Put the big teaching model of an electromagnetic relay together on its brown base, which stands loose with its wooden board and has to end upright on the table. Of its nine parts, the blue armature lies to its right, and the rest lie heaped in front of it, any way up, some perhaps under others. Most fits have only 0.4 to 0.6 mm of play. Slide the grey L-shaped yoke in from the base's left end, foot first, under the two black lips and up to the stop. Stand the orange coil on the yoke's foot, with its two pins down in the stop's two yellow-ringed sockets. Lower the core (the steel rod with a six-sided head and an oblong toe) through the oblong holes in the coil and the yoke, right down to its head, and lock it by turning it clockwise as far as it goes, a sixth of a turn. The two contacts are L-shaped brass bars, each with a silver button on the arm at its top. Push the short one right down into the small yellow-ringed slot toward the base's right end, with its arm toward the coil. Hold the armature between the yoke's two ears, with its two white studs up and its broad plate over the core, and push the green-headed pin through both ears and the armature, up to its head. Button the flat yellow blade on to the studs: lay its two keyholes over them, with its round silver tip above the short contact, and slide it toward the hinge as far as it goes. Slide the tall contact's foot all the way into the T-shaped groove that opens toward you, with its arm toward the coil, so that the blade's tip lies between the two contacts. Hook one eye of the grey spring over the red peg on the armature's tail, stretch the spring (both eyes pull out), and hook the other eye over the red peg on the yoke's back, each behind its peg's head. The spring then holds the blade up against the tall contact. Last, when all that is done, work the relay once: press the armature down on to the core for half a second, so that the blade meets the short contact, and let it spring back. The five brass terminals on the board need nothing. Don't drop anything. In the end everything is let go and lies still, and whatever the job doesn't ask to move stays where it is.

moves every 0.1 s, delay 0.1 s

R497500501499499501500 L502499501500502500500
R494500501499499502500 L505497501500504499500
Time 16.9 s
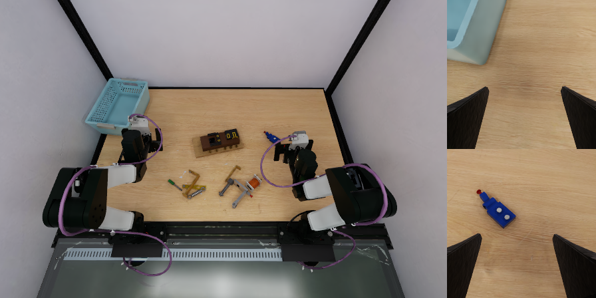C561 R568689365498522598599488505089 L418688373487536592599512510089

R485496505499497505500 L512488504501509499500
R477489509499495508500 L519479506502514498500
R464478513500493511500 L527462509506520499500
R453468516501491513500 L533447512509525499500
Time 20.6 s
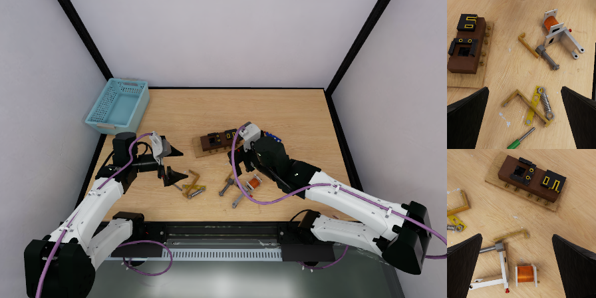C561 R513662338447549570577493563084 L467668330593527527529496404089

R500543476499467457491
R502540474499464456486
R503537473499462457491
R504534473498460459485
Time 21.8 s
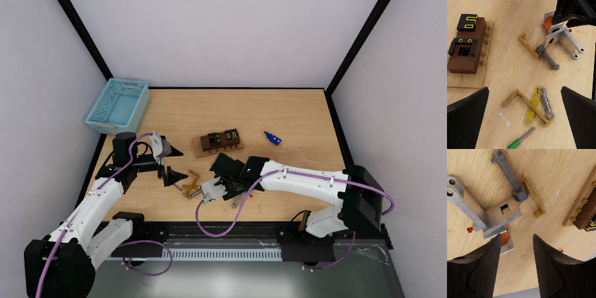C561 R511686321476594525460467586038 L467668330593527527529496404089

R522530471485470471491
R519529478488479478493
R516529483490487484500
R517523486492493489500
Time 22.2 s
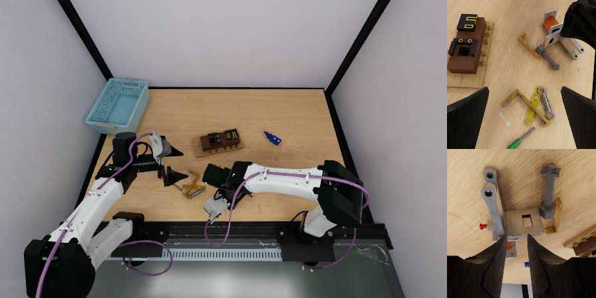C561 R513694315496599512430488571024 L467668330593527527529496404089

R520520488492497490500
R520516489493499492500
R519514489493500492500
R518513489493501493500
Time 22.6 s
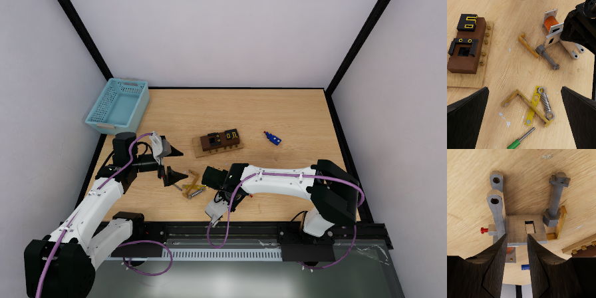C561 R514697314499599510426493567024 L467668330593527527529496404089

R517512489493501493500
R517512489493501493500
R518512489493501492500
R516511491494501493500
R514507493495501494500
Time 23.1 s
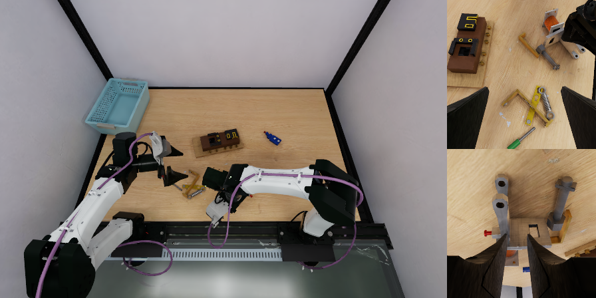C561 R514698313500600508426495567024 L467668330592527527529496404089

R512507493496501495500
R512507493496500495500
R512507493496500495500
R512507494496501495500
R512507493496501495500
R512507493496501495500
R512507493496501495500
R512507494496501495500
R512507494496501495500
R512507494496501495500
R506506497498500498500
R500504500500500500500
R503512499499500499500
R508520498498501498500
R510528498497501497500
R512535497497501496500
R512538496497501495500
R512540496497500495500
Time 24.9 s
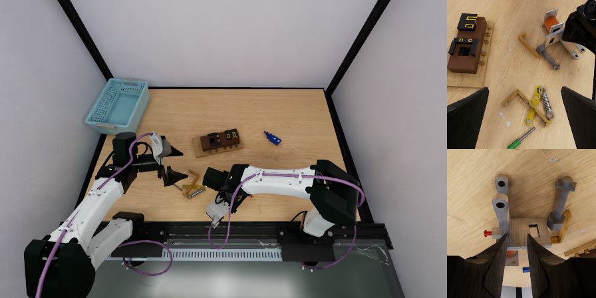C561 R514698313499600509425494566023 L467668330592527527529496404089

R512538496497501495500
R513538496496501495500
R513538496496501495500
R513538496495501495500
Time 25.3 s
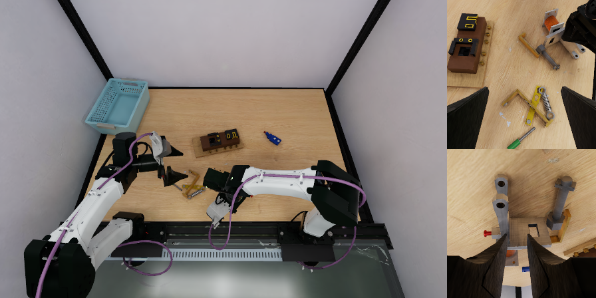C561 R514698313499600510425493566023 L467668330592527527529496404089

R513538496495501495500
R513538496495501495500
R513538496495501495500
R513538496495501495500
R513538495495501495477
R513538496495501495477
R511537496496501495486
R508539498497501496500
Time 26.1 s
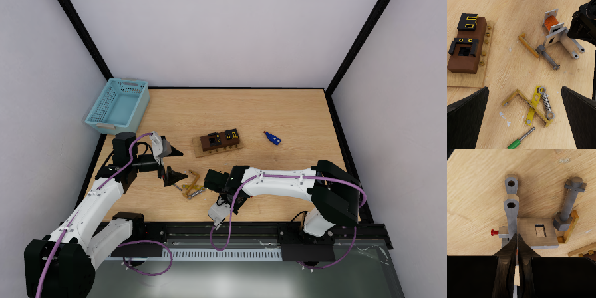C561 R516699312502600508425496566000 L467668330592527527529496404089

R505534499497501498500
R505534499497501498500
R506533499498501498500
R507531499498501498500
R510523497497501497500
R514516496497501496500
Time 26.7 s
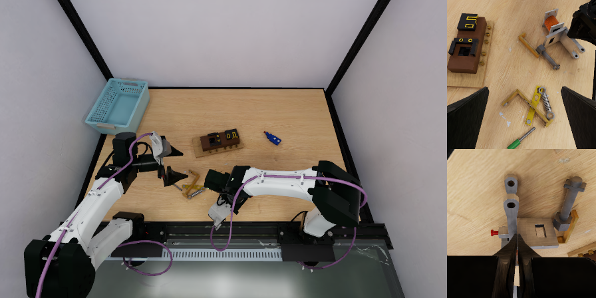C561 R516699312501600508425495566000 L467668330592527527529496404089

R513506496496501495500
R513499496496501493500
R511498497496501494500
R506495499497501496500
R506496499497501496500
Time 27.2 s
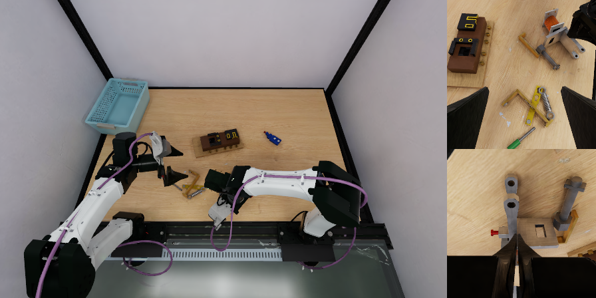C561 R516699312501600508425495566000 L467668330592527527529496404089

R506496499497501497500
R505496499498501497500
R506496499498502497500
R505496500498502497500
